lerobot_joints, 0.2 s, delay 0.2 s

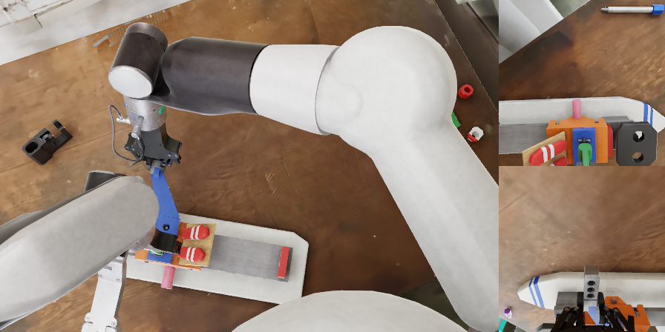R joints 100 -3 -132 -48 -133 18 -69, 456 35 116, -21 16 -97, -59 -81 -1, 16. L joints -124 25 127 -112 15 -44 -45, 316 88 181, 0 -1 -100, 59 80 -1, 9. Camera 154 5 979, 25 -12 -96, -44 -90 0
{"right_j1.pos": 99.8, "right_j2.pos": -2.9, "right_j3.pos": -132.3, "right_j4.pos": -48.3, "right_j5.pos": -133.3, "right_j6.pos": 18.0, "right_j7.pos": -69.1, "right_grip.pos": 23, "left_j1.pos": -123.7, "left_j2.pos": 25.2, "left_j3.pos": 127.4, "left_j4.pos": -112.3, "left_j5.pos": 14.9, "left_j6.pos": -44.3, "left_j7.pos": -45.1, "left_grip.pos": 12}

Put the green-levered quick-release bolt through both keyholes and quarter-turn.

{"right_j1.pos": 99.8, "right_j2.pos": -2.9, "right_j3.pos": -132.3, "right_j4.pos": -48.3, "right_j5.pos": -133.3, "right_j6.pos": 18.0, "right_j7.pos": -69.1, "right_grip.pos": 0, "left_j1.pos": -122.2, "left_j2.pos": 25.2, "left_j3.pos": 127.5, "left_j4.pos": -112.0, "left_j5.pos": 16.3, "left_j6.pos": -43.6, "left_j7.pos": -44.8, "left_grip.pos": 0}
